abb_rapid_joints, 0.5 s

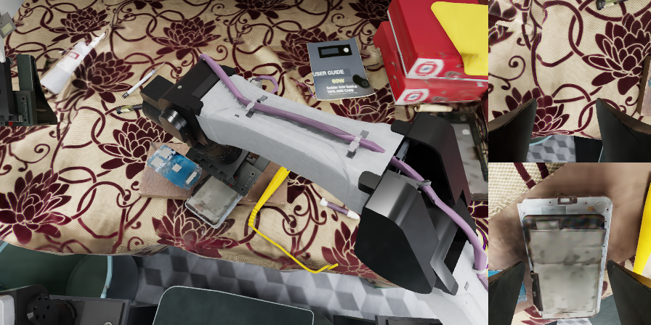R joints 56 139 124 -77 18 91, 270 55 44, 24 -20 -95, -56 -83 3, 86. L joints 13 77 64 -44 7 10, 313 380 161, 56 1 -83, 1 -100 0, 61. Camera 54 -1 558, 43 5 -90, 5 -100 -3
T_ROB_R: MoveAbsJ [56.5,139.1,124.1,-77.0,18.1,90.8], vmax, fine, tool0;
T_ROB_R: g_MoveTo 85.9;
T_ROB_L: MoveAbsJ [13.1,77.2,64.1,-43.6,7.1,10.2], vmax, fine, tool0;
T_ROB_L: g_MoveTo 60.7;

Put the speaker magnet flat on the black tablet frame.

T_ROB_R: MoveAbsJ [56.5,139.5,132.6,-82.2,17.9,90.1], vmax, fine, tool0;
T_ROB_R: g_MoveTo 87.0;
T_ROB_L: g_MoveTo 59.6;
